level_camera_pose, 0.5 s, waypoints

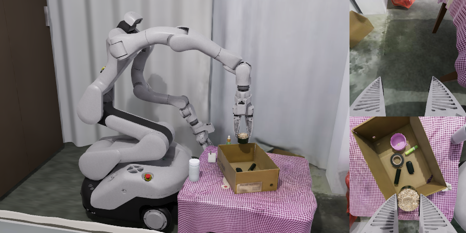R 344 707 1660, 6 100 0, -96 6 27, 54. L 245 1021 2076, 49 86 -11, -25 2 -97, 119. Base. Camera 878, 0 34 94, 100 0 0
R586677665506600500404506527054 L561755769549586489475502403119 B500500500

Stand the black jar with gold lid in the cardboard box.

R589682662506600500404506527048
